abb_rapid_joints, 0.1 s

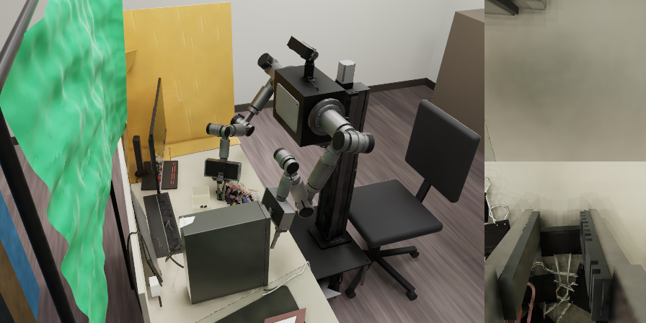R joints 134 -102 -120 -73 21 97 -19, 391 -10 18, 20 28 -94, 84 -55 1, 19. L joints -107 -100 102 -141 18 143 1, 335 401 129, 27 1 -96, 2 -100 -1, 92. Camera 822 1475 1274, -28 -78 -56, -94 34 0
T_ROB_R: MoveAbsJ [134.0,-101.6,-120.4,-72.9,21.1,96.6,-18.7], vmax, fine, tool0;
T_ROB_R: g_MoveTo 18.5;
T_ROB_L: MoveAbsJ [-106.7,-99.9,101.6,-141.3,17.6,143.5,1.3], vmax, fine, tool0;
T_ROB_L: g_MoveTo 92.0;

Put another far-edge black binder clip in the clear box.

T_ROB_R: MoveAbsJ [134.4,-101.8,-120.2,-73.5,21.2,97.8,-18.5], vmax, fine, tool0;
T_ROB_R: g_MoveTo 12.0;
